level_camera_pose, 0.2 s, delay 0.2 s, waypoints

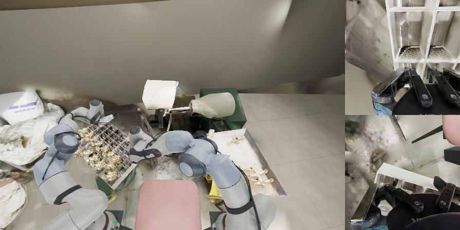R -244 1127 509, -6 100 -7, -27 -8 -96, 88. L -642 1132 837, -25 96 15, -59 -3 -80, 24. Camera 1672, 1 77 64, 100 -1 0
R439782377494600493473492404088 L340783459475596515441497420024

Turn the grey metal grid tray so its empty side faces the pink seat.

R439783376496600495466494406088 L340783460475596515441497419023
